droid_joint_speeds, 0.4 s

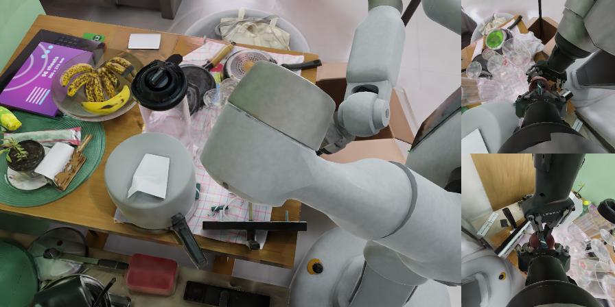R joints 10 61 -85 128 92 -32 59, 350 50 136, 51 37 -77, 82 -48 31, 80. L joints 118 68 -56 -124 -80 18 6, 344 58 167, 13 -28 -95, -97 14 -17, 13. Camera 178 520 1040, 27 -44 -85, -86 -52 0

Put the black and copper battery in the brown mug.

[0.00, 0.00, 0.00, 0.00, 0.00, 0.00, 0.00, 0.39, 0.15, 0.06, -0.02, 0.07, 0.00, -0.01, -0.09, 1.00]
